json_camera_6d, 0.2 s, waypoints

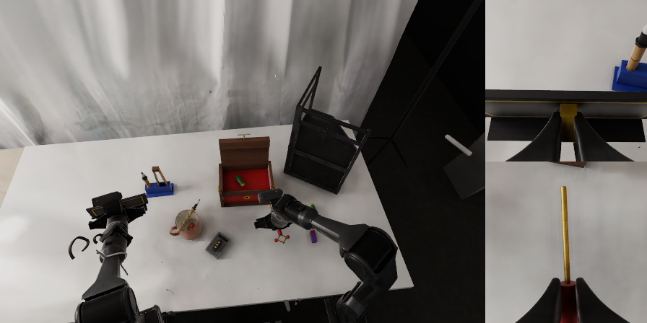R 119 215 1034, 0 40 92, 97 -23 11, 13. L -410 159 990, -34 -20 92, 93 -25 29, 12. Camera 1057, -1 -57 -82
{"right": {"position": [0.119, 0.215, 1.034], "rotation": [-0.255, -0.887, 0.384, 0.967, -0.232, 0.105], "gripper": 0.013}, "left": {"position": [-0.410, 0.159, 0.990], "rotation": [-0.170, -0.949, -0.265, 0.925, -0.246, 0.289], "gripper": 0.012}}

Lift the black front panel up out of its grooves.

{"right": {"position": [0.091, 0.216, 1.039], "rotation": [-0.190, -0.918, 0.348, 0.982, -0.170, 0.087], "gripper": 0.000}, "left": {"position": [-0.429, 0.189, 1.004], "rotation": [-0.214, -0.949, -0.230, 0.927, -0.272, 0.258], "gripper": 0.000}}
